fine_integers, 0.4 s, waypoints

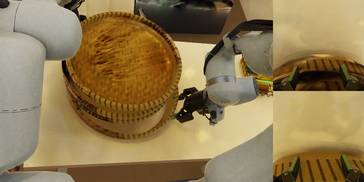R 360 -274 26, 23 48 -85, -90 44 0, 88. L 627 94 72, -31 -31 -90, 71 -70 0, 87. Camera -118 201 942, 50 -30 -81, -16 -95 25
36046,-27377,2639,-13992,22385,4024,8760,62741,9423,7174,26785,11272,-6172,8742

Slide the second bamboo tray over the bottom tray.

36179,-27335,2417,-14014,22398,4075,8760,62498,9322,7168,26778,11310,-6152,8742
